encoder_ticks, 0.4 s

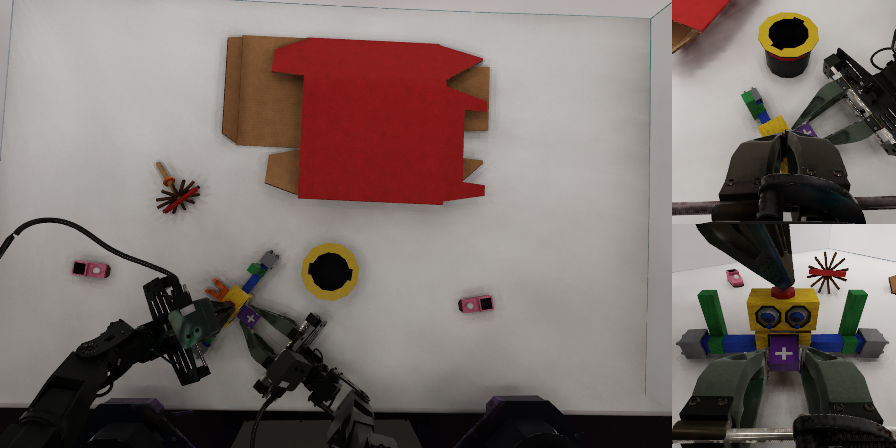R joints 73 48 42 24 -76 -2, 196 119 29, 61 75 -25, 78 -63 0, 23. L joints -4 -3 68 -83 35 137, 220 155 88, 23 -59 -78, -93 -37 0, 0. Camera 298 -4 854, 7 -1 -100, -1 -100 1
2883,2595,2524,2319,1189,2021,23,2004,2008,2823,1106,2441,3603,0

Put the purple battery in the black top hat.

2902,2590,2560,2334,1165,2037,0,2004,2008,2823,1106,2441,3603,0
